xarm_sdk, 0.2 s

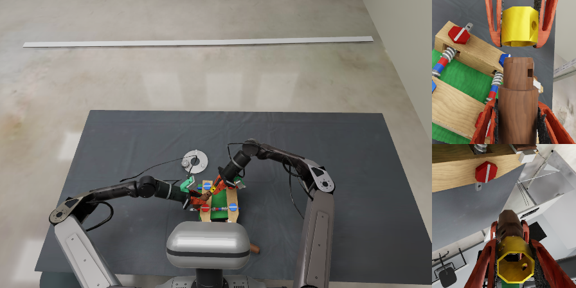R 388 -6 256, -52 60 -60, -84 -23 49, 26. L 355 47 224, -6 -86 -51, -85 -22 48, 29. Camera 52 -24 1212, 50 1 -87, -1 -100 -2
right.set_servo_cartesian([387.9, -6.5, 256.2, 140.7, 38.7, -101.5])
right.set_gripper_position(221)
left.set_servo_cartesian([354.6, 46.7, 223.9, 136.4, -45.6, -41.0])
left.set_gripper_position(248)

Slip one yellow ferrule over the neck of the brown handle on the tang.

right.set_servo_cartesian([386.9, -3.1, 254.1, 140.2, 38.6, -100.9])
right.set_gripper_position(0)
left.set_gripper_position(0)
